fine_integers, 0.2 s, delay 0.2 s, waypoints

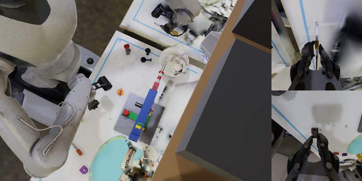R 193 -91 35, 0 0 -100, 91 -42 0, 13. L 345 458 19, -37 6 -93, 17 99 0, 12. Camera 508 -254 1199, -13 26 -96, 90 44 0
19275,-9110,3516,-26464,-16884,26,1269,34542,45802,1934,-2396,-27494,-419,1171

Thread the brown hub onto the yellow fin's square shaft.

19228,-9083,4654,-26386,-16944,6,0,34421,45599,3183,-2405,-27452,-528,0
